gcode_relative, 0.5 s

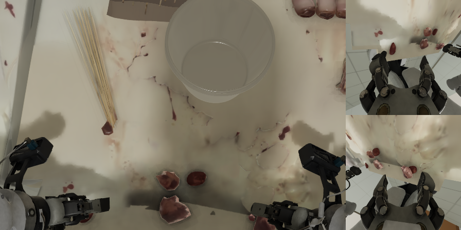R 252 -135 47, 15 48 -86, -19 -84 -50, 83. L 236 190 74, 17 -48 -86, 22 -84 50, 82. Camera 187 36 995, 24 2 -97, 8 -100 0

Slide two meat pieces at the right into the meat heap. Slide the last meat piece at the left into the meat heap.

T1 G91 G1 X7.8 Y35.8 Z-5.8 A0.3 B-0.2 C0.1 S83.8
T2 G91 G1 X0.0 Y-4.9 Z-32.6 A-0.1 B0.1 C0.2 S83.1
